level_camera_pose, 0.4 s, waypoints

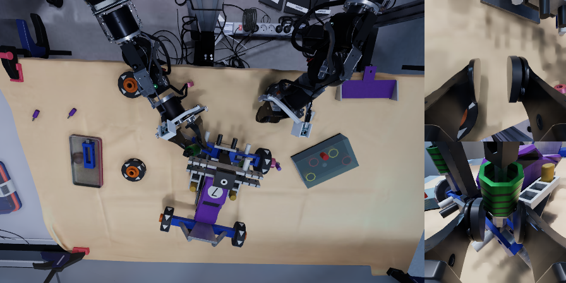R -51 571 -224, 51 -4 -86, -83 23 -51, 30. L 125 601 -149, -46 57 -68, -86 -49 17, 27. Camera 679, -2 94 -34, 100 2 0
R487643194551496414417523449030 L531650213454557432414451517027

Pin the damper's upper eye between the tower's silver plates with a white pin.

R487643194551496414417523449000 L569658215483569430403500524030
